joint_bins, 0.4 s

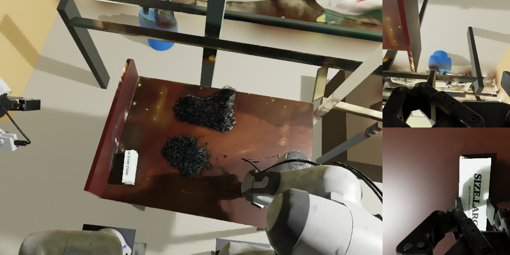R joints -11 2 -6 -171 -5 167 10, 269 -330 19, -10 2 -99, 40 92 -2, 36. L joints 3 -49 27 -147 8 128 22, 374 455 425, 48 -1 -88, 0 100 -1, 88. Camera 62 -39 1163, 36 2 -93, 10 -99 2

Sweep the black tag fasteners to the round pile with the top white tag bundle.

139 135 134 132 137 131 137 1 128 128 128 128 128 128 128 255
